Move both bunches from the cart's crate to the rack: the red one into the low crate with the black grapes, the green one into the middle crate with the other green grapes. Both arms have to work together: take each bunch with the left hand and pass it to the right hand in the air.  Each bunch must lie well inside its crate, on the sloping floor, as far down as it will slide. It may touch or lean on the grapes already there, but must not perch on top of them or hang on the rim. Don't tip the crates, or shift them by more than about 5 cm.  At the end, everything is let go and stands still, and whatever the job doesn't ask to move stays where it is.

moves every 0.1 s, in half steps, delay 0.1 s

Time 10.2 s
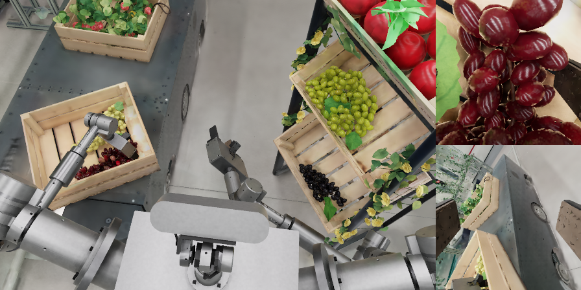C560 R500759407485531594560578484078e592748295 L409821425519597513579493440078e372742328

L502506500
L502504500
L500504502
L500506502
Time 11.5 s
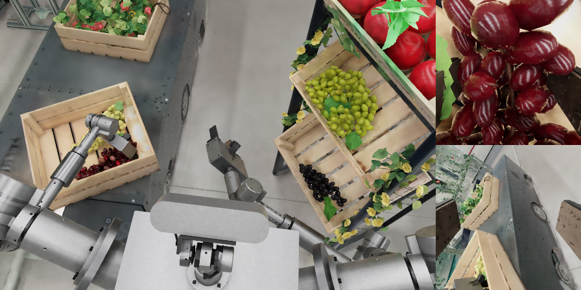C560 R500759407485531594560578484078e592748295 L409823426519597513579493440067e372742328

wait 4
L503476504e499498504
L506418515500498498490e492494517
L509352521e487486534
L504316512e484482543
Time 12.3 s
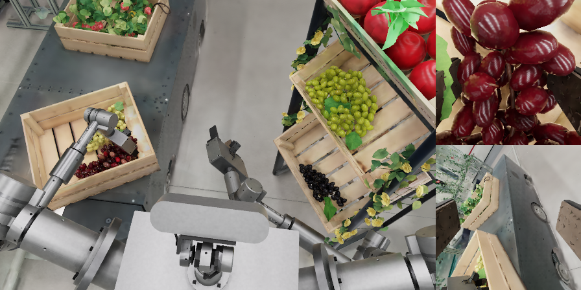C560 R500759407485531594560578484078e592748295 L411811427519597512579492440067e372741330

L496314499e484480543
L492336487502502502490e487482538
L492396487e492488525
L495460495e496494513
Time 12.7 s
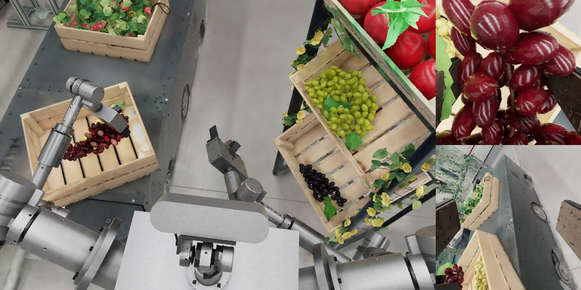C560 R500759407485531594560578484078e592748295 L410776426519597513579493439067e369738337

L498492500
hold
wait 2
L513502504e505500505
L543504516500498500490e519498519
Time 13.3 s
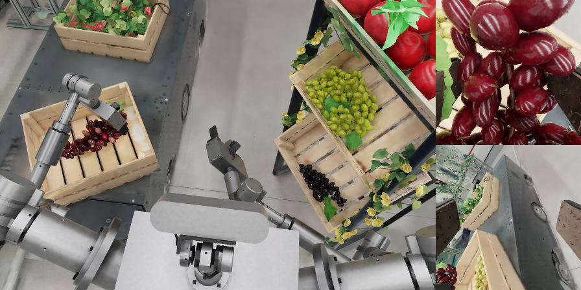C560 R500759407485531594560578484078e592748295 L410773426519597513579493439067e369737340

L584506532502494502490e537494535
L626504544506492501490e556490550
L659498551510492501490e573484560
L683492552514490502490e587478566
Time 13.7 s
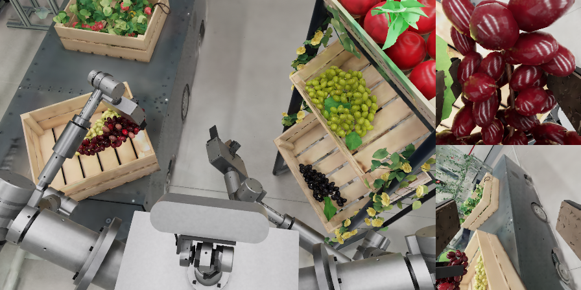C560 R500759407485531594560578484078e592748295 L429774433517597517583495444067e378735347

L702480551519490503490e597468569
L709468546525492502490e605458567
L710456540530494500490e608452559
L703446531534494499490e607446551
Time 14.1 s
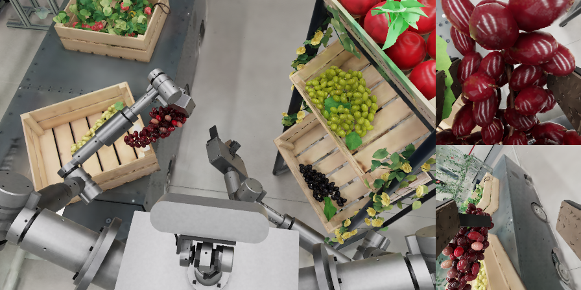C560 R500759407485531594560578484078e592748295 L471771444513594532587504452067e397729361

L692438524536494497490e603440543
L666438518534496495490e594442533
L647434511534498495490e584446522
L620440507529500494490e569454514
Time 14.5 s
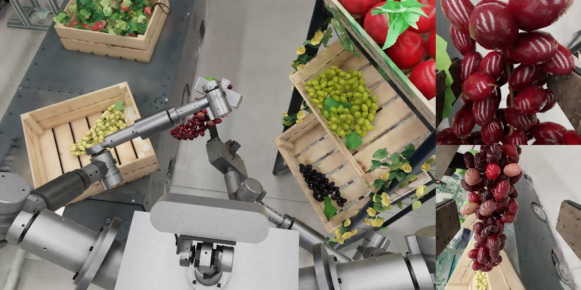C560 R500759407485531594560578484078e592748295 L508759449514582555590513459066e417718369

L589452503521502495490e550464509
L551470501514502498490e529478504
L520486499e510492501
L504496501
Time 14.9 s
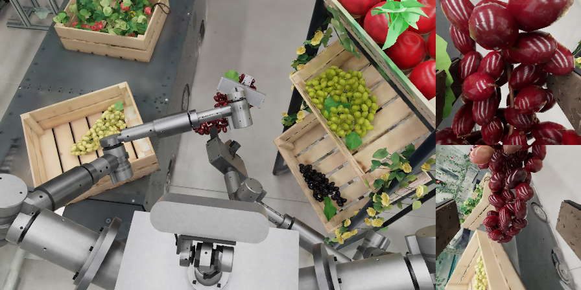C560 R500759407485531594560578484078e592748296 L524751449517574565591515460066e427711371

hold
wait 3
R494510527e494496517
R484530583504498501500e479486552
R478540623507498505500e466476574
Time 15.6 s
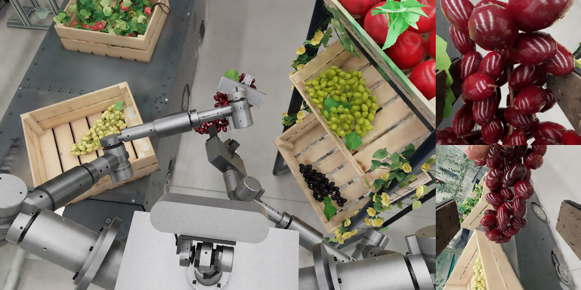C560 R498762412485530594560578484078e591747298 L524751449516574566591515460066e427711371

R484530599e469478561
R490508544e484488529
R495498509
hold
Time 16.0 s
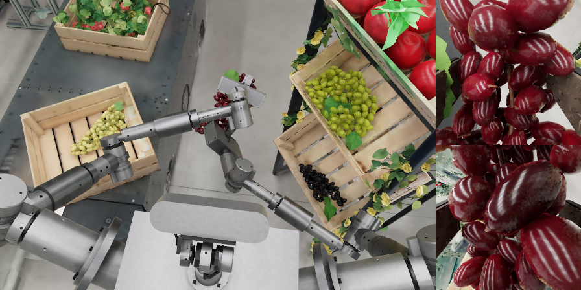C560 R497766428485528595559580486078e587744308 L524751449516574566591515460066e427711371

hold
hold
R500500500500500500460
R500500500500500500460
R498500500500500500460
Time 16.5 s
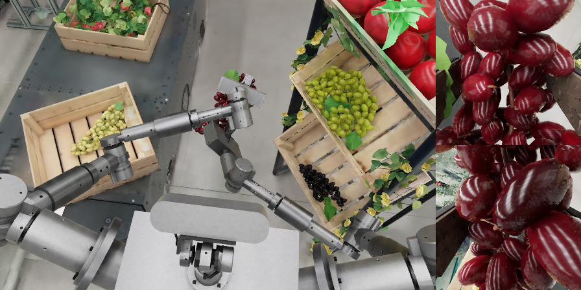C560 R497766428484527595559580487056e586744308 L524751449516574566591515461066e427711371

R500500500500500500460
R500500500500500500460
R500500500500500500460
hold
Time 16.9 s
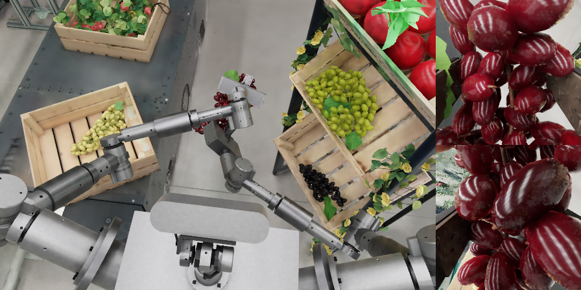C560 R496766428484527595559580487052e586744308 L524751449516574566591515460066e427711371

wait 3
L500500500500500500514
L500500500500500500513
L500500500500500500508
hold
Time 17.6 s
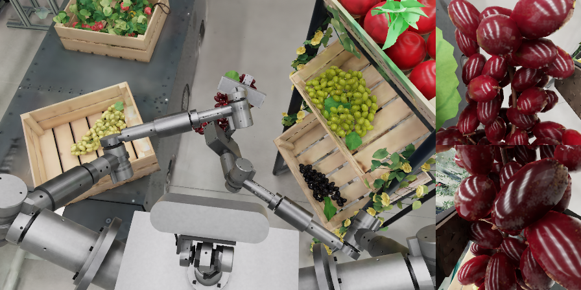C560 R497767428484528595558580486052e586744308 L524751449516574566590516460080e427711371

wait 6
L497480482e498502500
L491434441e492502501
L481402412e488504504
L474422431e490502501
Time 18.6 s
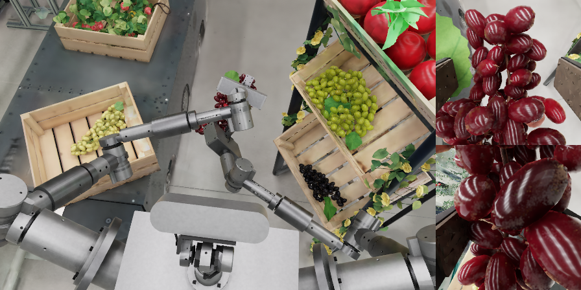C560 R497767428484528595558580486052e586744308 L523742441516574566590516460079e426711371

L487464470e494502501
L495494495
hold
hold
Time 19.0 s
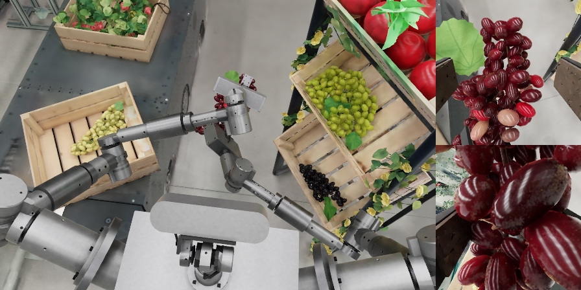C560 R497767428484528595558580486052e587744308 L521734434516573566590516460079e426711371

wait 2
R522514497496506501490e505502495
R577554487488520502490e522508485
R645598469480538501490e542512470
R701628440474554500490e556516457
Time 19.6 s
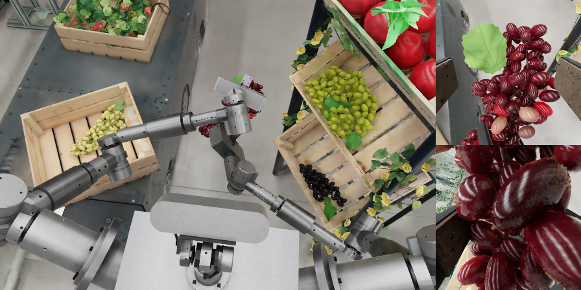C560 R507774425494533594555580476052e590745305 L521734434516573566590516460079e426711371

R725632410473560498490e565514448
R730624385475562496490e567512444
R708600374479558493490e561508445
R663570387485546492490e548504455
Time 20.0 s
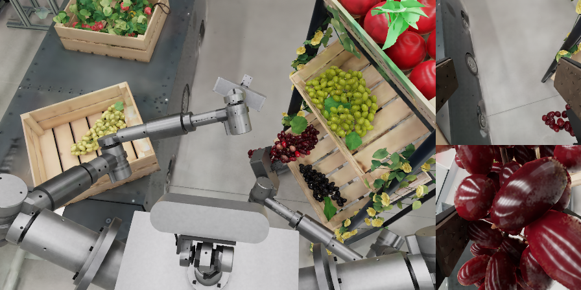C560 R554800405534550580537571440052e602747296 L521734434516573566590516460079e426711371

R600538427491528495490e530502471
R538514470498510498490e512500488
R507502495
hold
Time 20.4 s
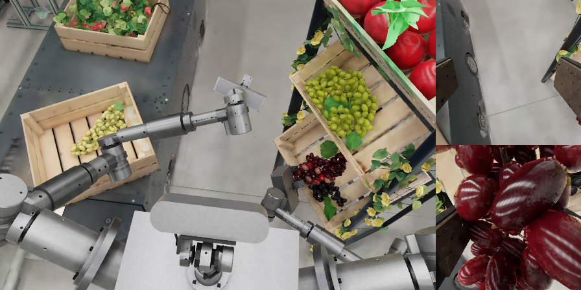C560 R572808392549553570528566431052e608748290 L521734434516573566590516460079e426711371

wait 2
R509500517500500498490e495500505
R531498560503502492490e482500515
R562498608504502485490e468498527
R588506631499500482490e459496534
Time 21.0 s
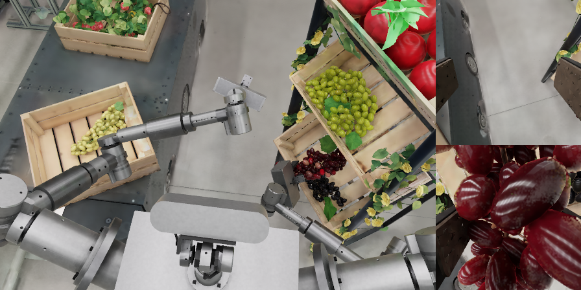C560 R576808401551550570530566431052e605747292 L521734434516573566590516460079e426711371

R606522630495500479490e450492542
R603544608487498478490e446490546
R586564576481494483490e448488544
R559578544478490489490e457488535
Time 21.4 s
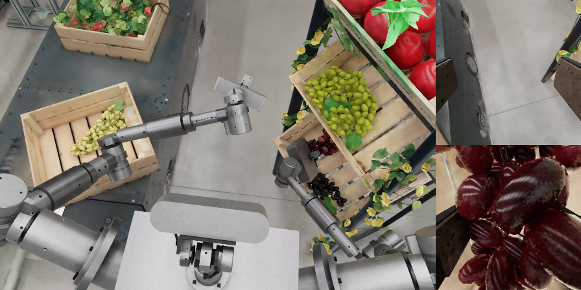C560 R598815426557546568542555428052e596746300 L521734434516573566590516460079e426711371

R535572521479492493490e464488530
R513548508486494498490e477492520
R503518504e491496507
hold
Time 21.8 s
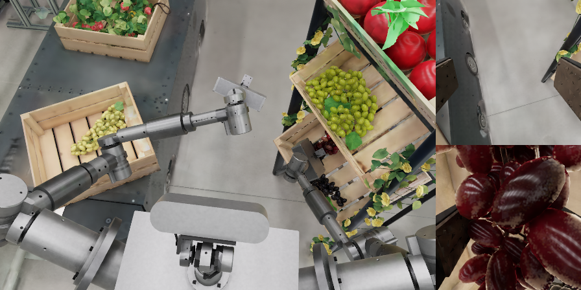C560 R605827430556551565548544424052e590744305 L521734434516573566590516460079e426711371

hold
hold
hold
R500500500500500500526
R500498500500500500526
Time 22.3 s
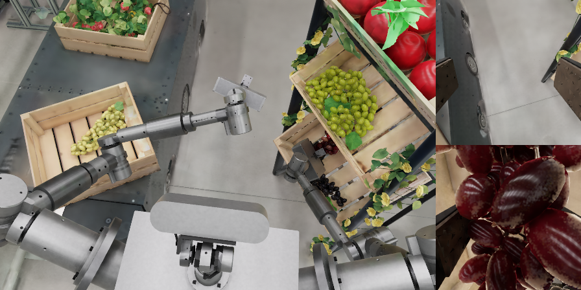C560 R605827430556552565548544424056e589744305 L521734434516573566590516460079e426711371

R500500500502500500518
hold
hold
hold
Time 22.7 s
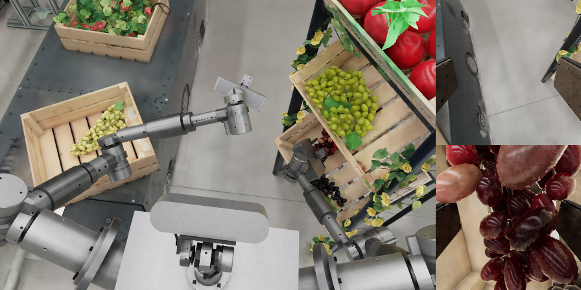C560 R605827430556551565548545424077e589744305 L521734434516573566590516460079e426711371

hold
hold
hold
hold
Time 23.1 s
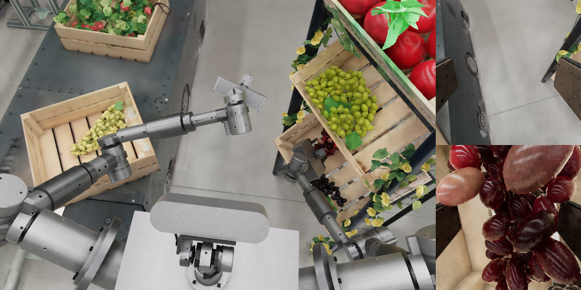C560 R605827430556551566548545424077e589744305 L521734434516573566590516460079e426711371

R491494493e497502492
R470480472500498498500e493510465
R445466445e486518433
R432454425e479518414
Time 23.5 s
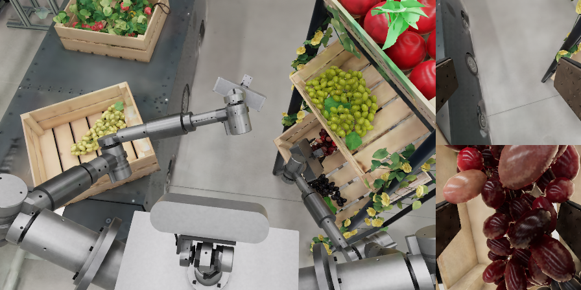C560 R601823427555550566549545425077e588745300 L521734434516573566590516460079e426711371

R436444420e479514410
R451448428498502502500e480510422
R471466452e487504449
R489488479e495502479
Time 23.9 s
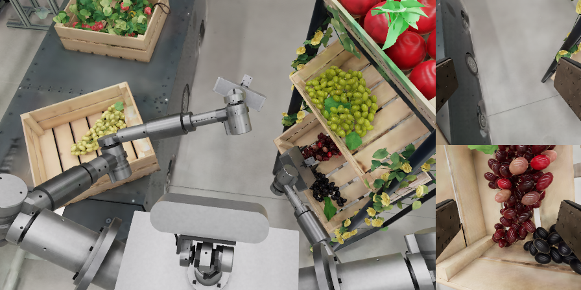C560 R589812413555551566549545425077e584748285 L521734434516573566590516460079e426711371

R499500494
hold
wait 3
L496502503e498502500
L485508510496500503500e494506499
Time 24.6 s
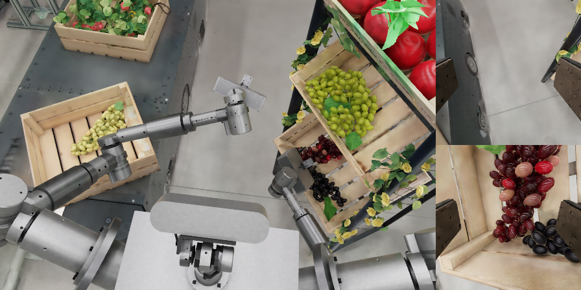C560 R587811411555551566549545425077e584748282 L521734434516573566590516460079e425712371

L470516518492500503500e485512496
L453524527490502503500e477518495
L436534534487502506500e469524492
L421542540483502507500e464526491
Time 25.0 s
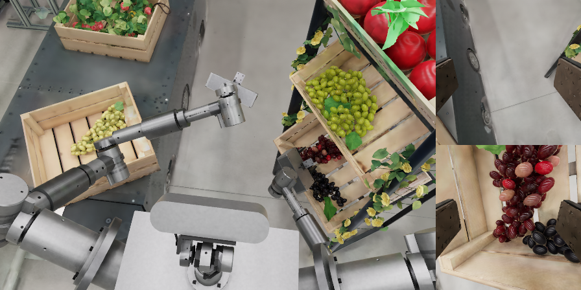C560 R587811411555551566549545425077e584748282 L514738439515577562589516458079e422715370

L405548542483502507500e458530488
L389556545481502507500e451534483
L377566542479504505500e448536479
L364570538478504503500e444538476
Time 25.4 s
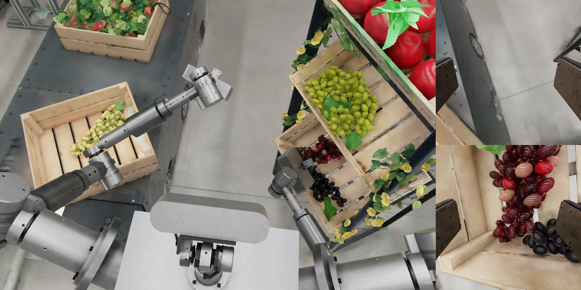C560 R587811411555551566549545425077e584748282 L493748448513585551587515453079e413721368

L349576534478504503500e441538470
L340580527478506503500e438538467
L337580516480506501500e440536462
L325582507482504499500e437536457
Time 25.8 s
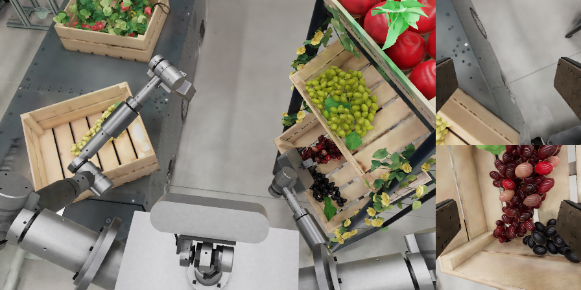C560 R587811411555551566549545425077e584748282 L462763455513592536584509446079e401729361

L322582496484504498500e436534453
L322576486486506498500e440530452
L320574474487506496500e442528450
L325570465489504496500e446524449
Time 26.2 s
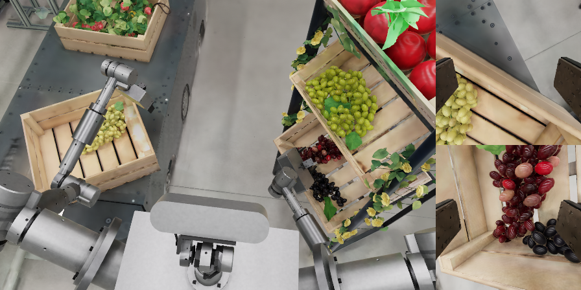C560 R587811411555551566549545425077e584748282 L424780453516596525581502441079e388735352

L334562460492504497500e450520451
L339556453493502497500e452516450
L353548449495502497500e457514452
L365542447e463512455
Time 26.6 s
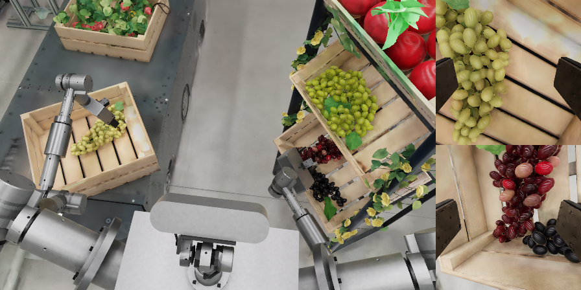C560 R587811411555551566549545425077e584748282 L390792445519596519578497438079e378739342

L382534451498500498500e468508460
L401528456e473506468
L422520463500502500500e480504473
L443514470e487504480
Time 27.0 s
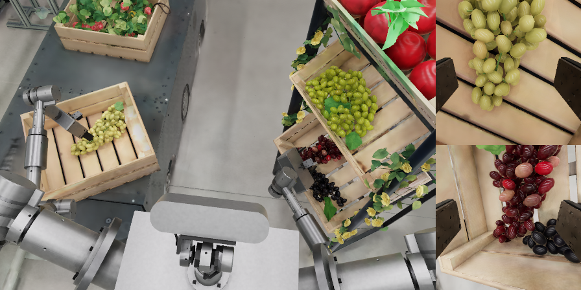C560 R587811411555551566549545425077e584748282 L367798435520596518577495437079e371741335

L469508482e492502489
L489502494e495500497
hold
hold
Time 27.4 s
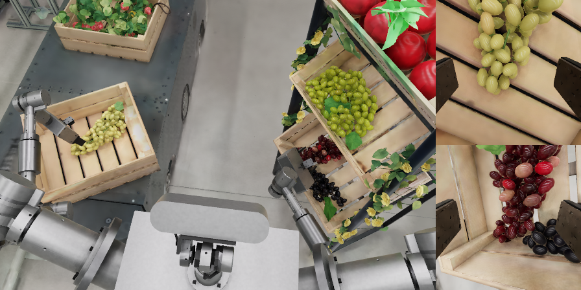C560 R587811411555551566549545425077e584748282 L361800432520596518577495437079e370741332

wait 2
R497486508502498500500e506500501
R492448531510490497500e521502503
R484398555521480491500e541504506
R467356565528472486500e560504509
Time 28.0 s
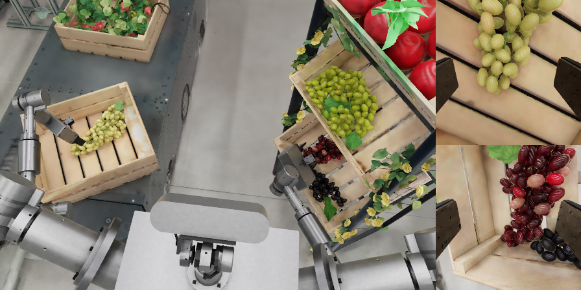C560 R586804416553547571553547429077e587748283 L361800432520596518577495437079e370741332

R442324561534464481500e577500515
R411304539538454480500e591496515
R383302505537448478500e603490515
R367320463533446477500e605484515
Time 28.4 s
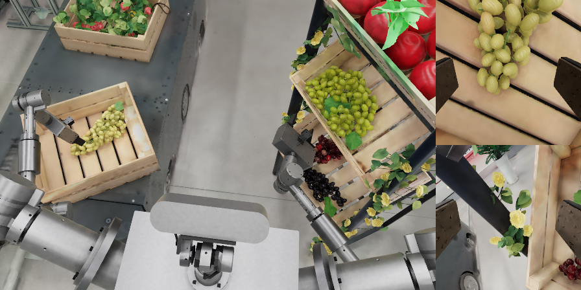C560 R571765426533520592576552462077e604748285 L361800432520596518577495437079e370741332

R357344422531442475500e609476514
R351370382527440478500e609468512
R364400356521442479500e602464509
R386428343515446482500e594460506
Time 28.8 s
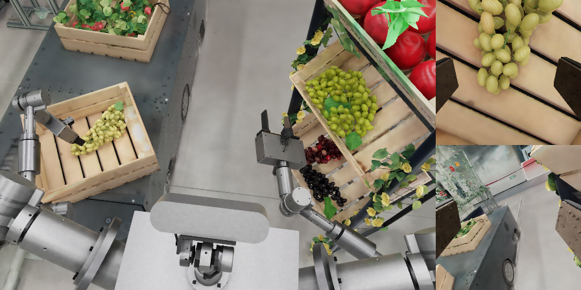C560 R540733407492496600591541509077e626743288 L361800432520596518577495437079e370741332

R415454349510454484500e580460506
R438468364506462487500e565464505
R458480395503472492500e547472503
R477490437501484496500e527484502
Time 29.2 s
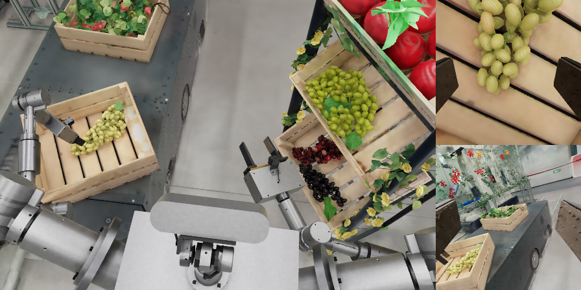C560 R522723377460492591586530541077e641736289 L361800432520596518577495437079e370741332

R493496477500494498500e510494501
R499498496
hold
hold
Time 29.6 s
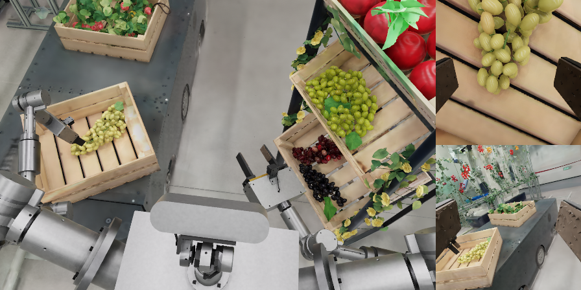C560 R520723371455493589584529545077e644734289 L361800432520596518577495437079e370741332

hold
L503512504
L503524506
L505528505
L505528505500502498500
L505528505
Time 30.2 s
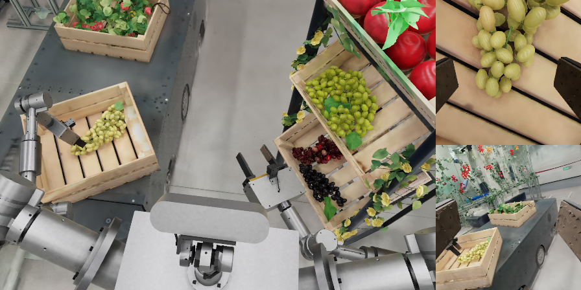C560 R520723371455493589584529545077e644734289 L361805432520596517577495437079e370741332

L503526508
L503526506
L505526505
L505518503
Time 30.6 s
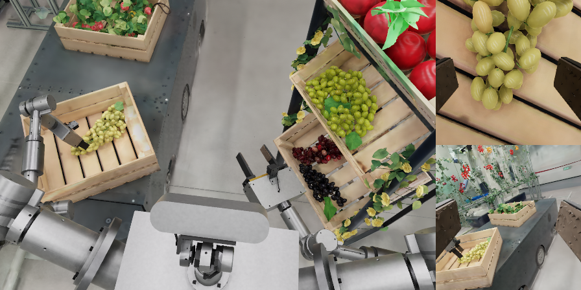C560 R520723371455493589584529545077e644734289 L361810433521596517577495436079e370741333

L503514504
L505518503
L505520503
L505518503
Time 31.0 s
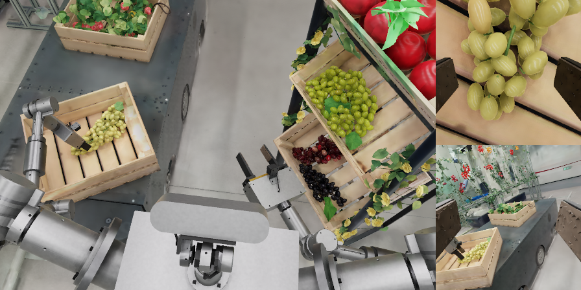C560 R520723371455493589584529545077e644734289 L362814434521596517577495436079e371741334

L505514503
L505514503
L504514501
L502512502
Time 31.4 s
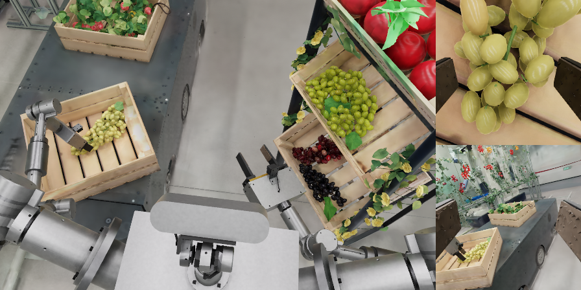C560 R520723371455493589584529545077e644734289 L363817435521596517577495436079e371741334

L502510502
L502508502
L502508502
L502508502
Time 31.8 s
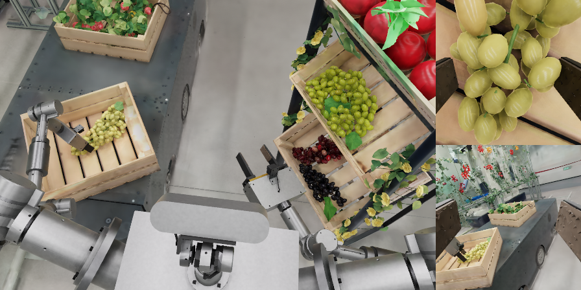C560 R520723371455493589584529545077e644734289 L363819435521596517577495436079e372741335

L502506502
L502506502
L502506502
L502504502
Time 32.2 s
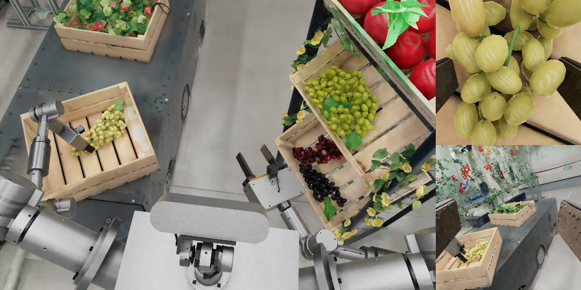C560 R520723371455493589584529545077e644734289 L363821435521596517577495436079e372741335

L500504502
L502506500
L502506500
L502504502
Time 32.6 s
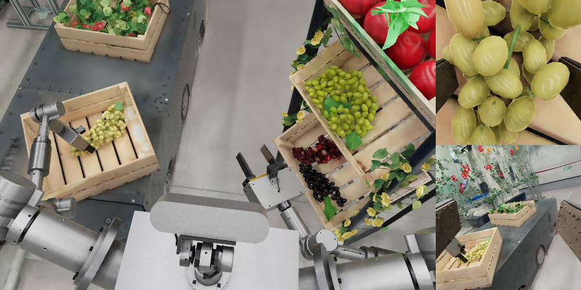C560 R520723371455493589584529545077e644734289 L364822436521596517577495436079e372741335

L502506502
L500504502
L500504500
L502504500
